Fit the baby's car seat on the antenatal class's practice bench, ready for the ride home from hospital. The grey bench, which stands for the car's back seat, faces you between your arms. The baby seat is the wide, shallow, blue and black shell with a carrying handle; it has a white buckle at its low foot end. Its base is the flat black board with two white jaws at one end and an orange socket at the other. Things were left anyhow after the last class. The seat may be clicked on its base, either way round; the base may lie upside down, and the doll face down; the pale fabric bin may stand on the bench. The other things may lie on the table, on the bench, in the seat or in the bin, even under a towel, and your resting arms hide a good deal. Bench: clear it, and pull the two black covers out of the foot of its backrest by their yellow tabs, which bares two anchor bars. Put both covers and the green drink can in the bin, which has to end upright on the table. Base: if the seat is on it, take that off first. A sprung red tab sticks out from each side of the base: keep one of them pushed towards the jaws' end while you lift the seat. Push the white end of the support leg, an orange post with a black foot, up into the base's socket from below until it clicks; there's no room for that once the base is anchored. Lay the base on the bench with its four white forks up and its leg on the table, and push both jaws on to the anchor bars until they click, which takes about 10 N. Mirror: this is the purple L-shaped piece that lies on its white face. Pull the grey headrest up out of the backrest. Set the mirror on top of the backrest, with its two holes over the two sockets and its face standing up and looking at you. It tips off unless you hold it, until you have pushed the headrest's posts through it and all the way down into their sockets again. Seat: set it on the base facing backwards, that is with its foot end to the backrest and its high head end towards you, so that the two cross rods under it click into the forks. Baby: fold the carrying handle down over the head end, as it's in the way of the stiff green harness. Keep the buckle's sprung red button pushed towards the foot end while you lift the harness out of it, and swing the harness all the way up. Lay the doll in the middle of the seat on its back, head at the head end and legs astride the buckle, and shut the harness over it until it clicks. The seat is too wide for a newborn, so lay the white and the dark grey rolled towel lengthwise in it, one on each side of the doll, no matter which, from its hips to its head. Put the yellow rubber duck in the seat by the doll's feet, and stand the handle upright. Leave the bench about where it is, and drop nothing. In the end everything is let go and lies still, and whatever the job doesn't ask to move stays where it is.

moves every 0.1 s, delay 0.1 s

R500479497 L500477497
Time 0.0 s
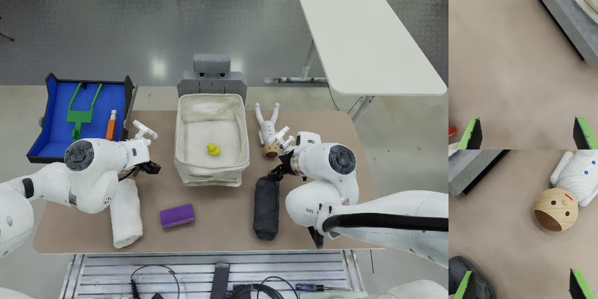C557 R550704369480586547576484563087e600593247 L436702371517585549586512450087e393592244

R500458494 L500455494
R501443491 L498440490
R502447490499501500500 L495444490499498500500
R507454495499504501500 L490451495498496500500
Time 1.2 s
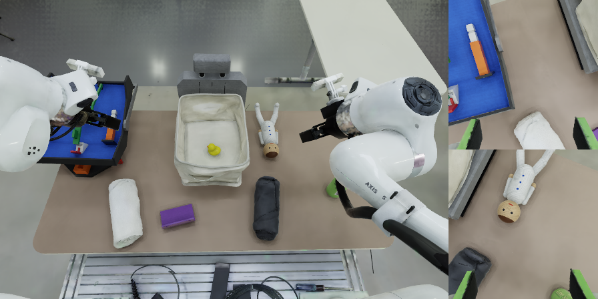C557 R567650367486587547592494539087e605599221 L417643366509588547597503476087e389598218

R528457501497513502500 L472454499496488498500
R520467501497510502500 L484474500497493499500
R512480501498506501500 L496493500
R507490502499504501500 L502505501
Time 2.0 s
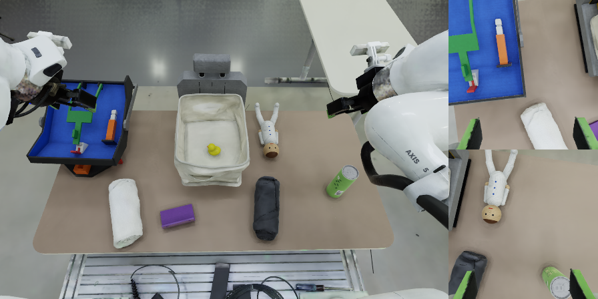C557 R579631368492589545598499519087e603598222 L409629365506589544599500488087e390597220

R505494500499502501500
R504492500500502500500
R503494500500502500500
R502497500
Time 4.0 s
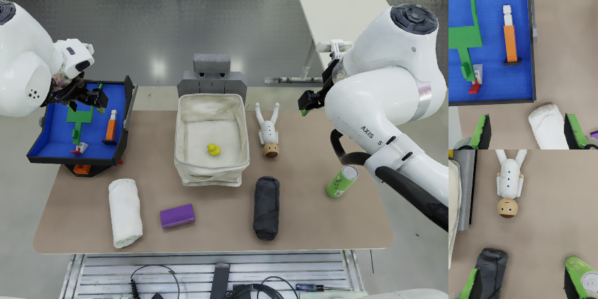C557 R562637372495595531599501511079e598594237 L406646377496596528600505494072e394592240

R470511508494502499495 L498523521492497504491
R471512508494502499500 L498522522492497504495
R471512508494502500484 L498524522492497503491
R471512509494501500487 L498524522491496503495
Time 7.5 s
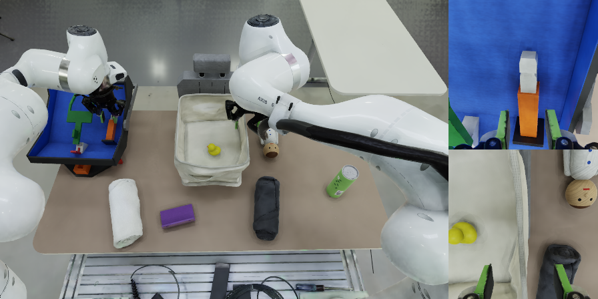C557 R519668383500600499600500502060e585600283 L397694405488599498599512500037e397603290

R500517500 L497519500
R500512500 L498513502
R500505500500500500460 L500506501500500500463
R500502500500500500460 L500502500500500500463
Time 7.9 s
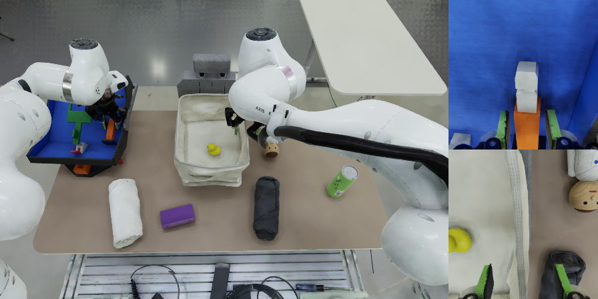C557 R519675382500600499600500502059e585600282 L397701405489599499599511500036e396604291

R499499500500500500460 L500500501500500500465
R499499500500500500460 L500499501500500500475
R499500500500500500462 L500500500500500500476
R500500501500500500471 L500500500500500500476
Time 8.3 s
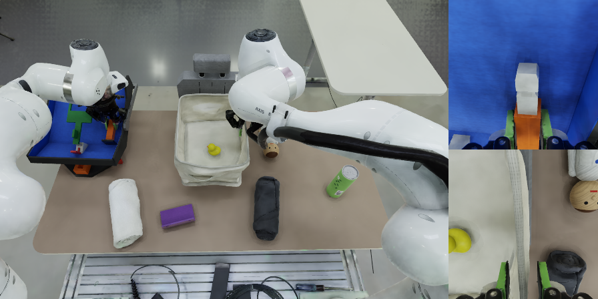C557 R519675382500600499600500502024e585600282 L397702405489599499599511500024e396604291

R500500501500500500481
R500500500500500500490
R499500500500500500490
R499500500500500500490
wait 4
L501489500
L502479500
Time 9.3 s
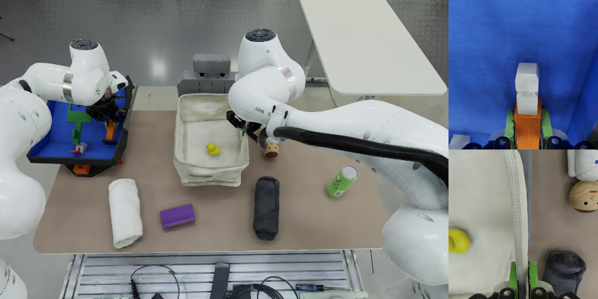C557 R519675382500600500600500502010e585600282 L397701405489599499599511500024e396604291

L503467500
L503464499
R500494500 L502464499
R500489500 L502467499
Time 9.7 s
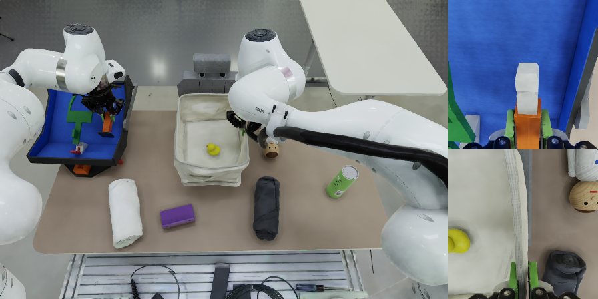C557 R519675383500600500600500502010e585600282 L397689406488599499599512500024e397603289

R501486500 L501474500
R501484499 L501488500
R501484499 L501498500
R500483499 L501502500
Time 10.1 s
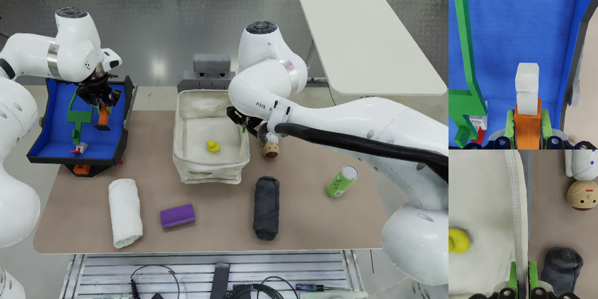C557 R519670383500600500600500501010e585600283 L398680405488599499599512500024e397602287

R500486499
R500490499
R501491500
R501492500
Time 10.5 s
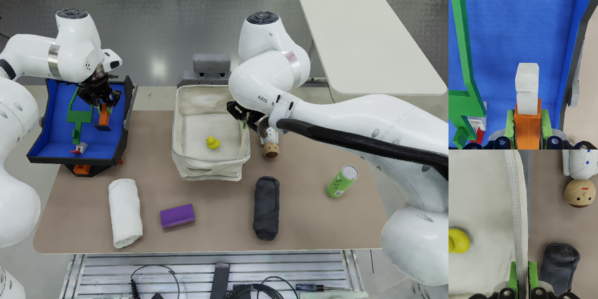C557 R519665383500600500600500502010e585600282 L398680405488599499599512500024e397602288

R501491500
R500492500
R500493500
R500497500
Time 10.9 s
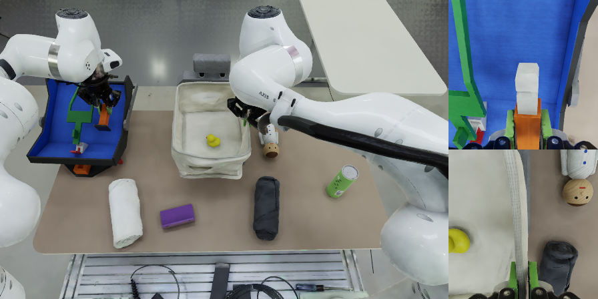C557 R519662383500600500600500501010e585600283 L398680405489599499599511500024e397602288

hold
hold
hold
hold
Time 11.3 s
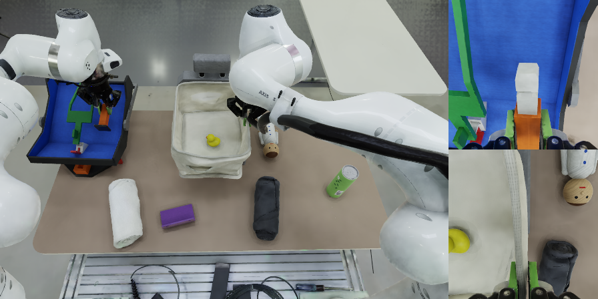C557 R519662383500600499600500502010e585600282 L398680405489599499599511500024e397602287

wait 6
R510497499 L510500491500498505490
R521495499 L521500482500495510490
R528493499 L529500475501495513490
R526494499 L526500476502495513490
R525496499 L520502477503495512490
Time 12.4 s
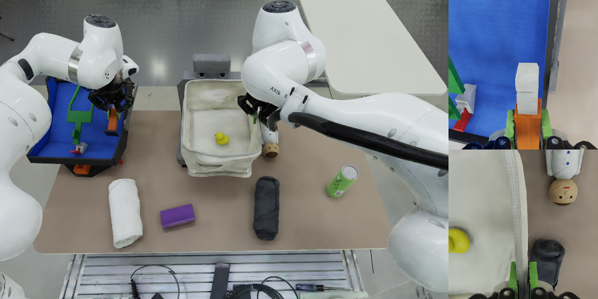C557 R527659383500600500600500501010e587599279 L407680399476597498597524506024e400600284

R528496499 L522502477504496512490
R532495499 L525501477506497512490
R533495499 L523501477507497512490
R533496499 L523502478508497511490
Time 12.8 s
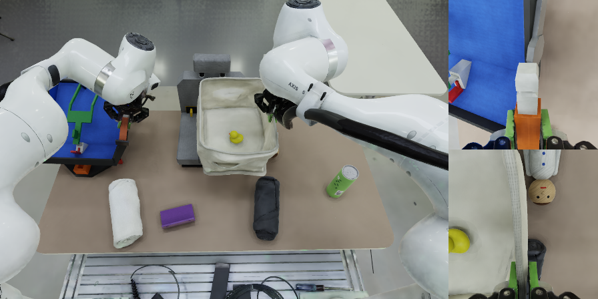C557 R540657383500600500600500501010e590597275 L417681390460592502591540513024e404598278

R533497499 L523502478509498510490
R533496499 L523501478510499510490
R533496499 L523502477510499509490
R533496499 L523503478511500508490
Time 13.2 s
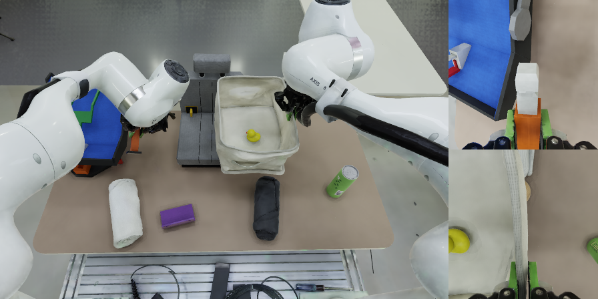C557 R554655383500600500600500501010e593595270 L428682381447584512584550521024e406596272

R533496499 L523503479512501508490
R533496500 L523502479514502507490
R533496500 L524503479514502506490
R533497501 L524503479514503504490
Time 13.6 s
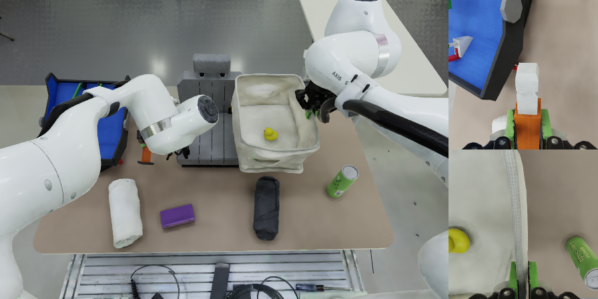C557 R568653384500600500600500501010e595594267 L439683373439574527579555529024e408595267

R533497503 L523503480514503504490
R533497505 L524503479515504502490
R533498507 L524504479515505502490
R532499509 L524505479515506500490
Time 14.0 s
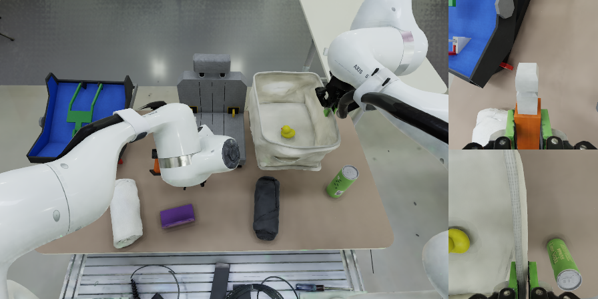C557 R582652385500600500600500501010e597594267 L450685365437564544578552535023e409594262

R532500512 L523505480516506499490
R532501514 L524506480515507498490
R531501515 L524505480515508498490
R530501516 L525506480514508496490
